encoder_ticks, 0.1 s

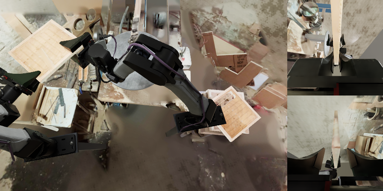R joints 52 137 73 60 10 95, 377 183 97, 74 67 -6, -10 1 -100, 81. L joints 37 103 14 72 76 -77, 280 304 105, 77 -64 -7, 9 0 100, 15. Camera -64 -56 702, 29 -6 -96, -18 -98 0
2642,3602,2876,2736,2157,3128,81,2471,3223,2210,2871,2914,1170,15

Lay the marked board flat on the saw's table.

2636,3627,2906,2741,2151,3124,80,2475,3228,2217,2953,2929,1188,0
